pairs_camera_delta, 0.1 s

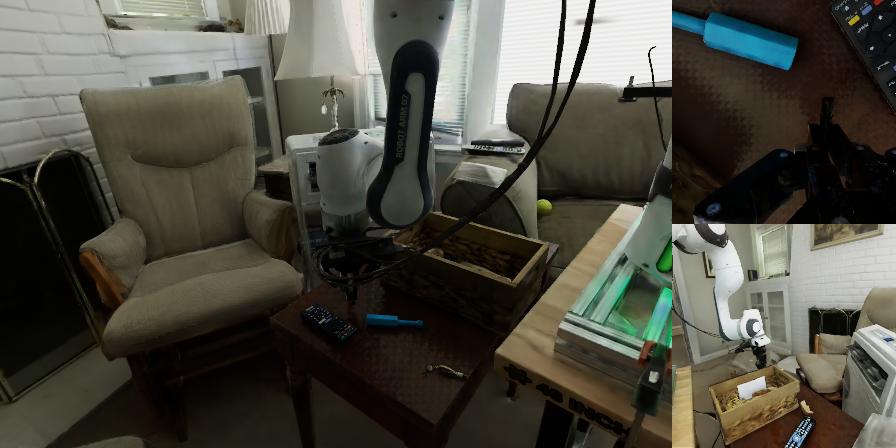R 32 147 781, 8 85 52, -99 12 -4, 8. Camera 512, -7 -90 -43

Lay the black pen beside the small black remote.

position x=+2 y=+18 z=+12 rotation rx=+1.4 ry=-0.3 rz=+0.8 grip=-8
